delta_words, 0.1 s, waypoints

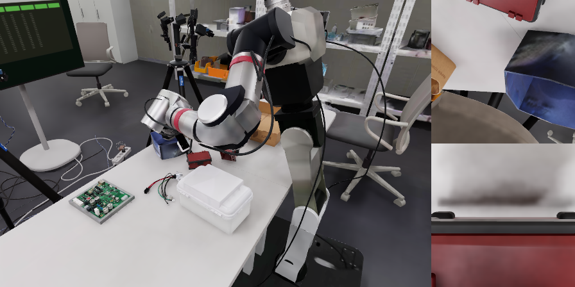R 62 676 1032, -18 73 -65, 96 0 -27, 73. L -142 500 898, 9 69 72, -87 41 -28, 45. Camera 745, 0 53 85, 100 0 0

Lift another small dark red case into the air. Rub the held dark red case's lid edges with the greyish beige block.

R down 2 tipaway 0 close 41 L right 0 tipaway 0 close 45
